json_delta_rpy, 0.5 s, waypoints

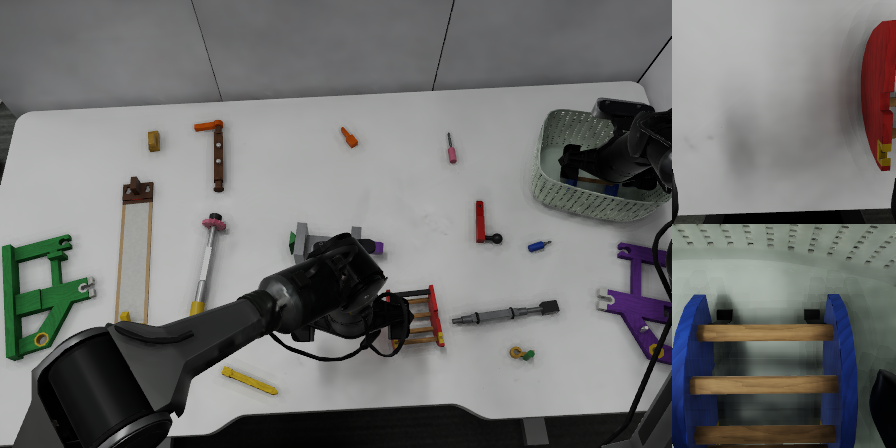R 477 -424 44, 30 -7 -95, -21 -98 0, 95. L 216 -2 102, -1 -2 -100, -2 -100 2, 100. Camera 14 11 861, 43 0 -90, -4 -100 -2

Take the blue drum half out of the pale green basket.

{"right": {"position": {"x": -0.2, "y": 0.4, "z": -3.6}, "rotation": {"roll": -0.3, "pitch": -0.3, "yaw": 0.0}, "grip": 0.38}, "left": {"rotation": {"roll": -0.1, "pitch": 0.0, "yaw": 0.0}}}
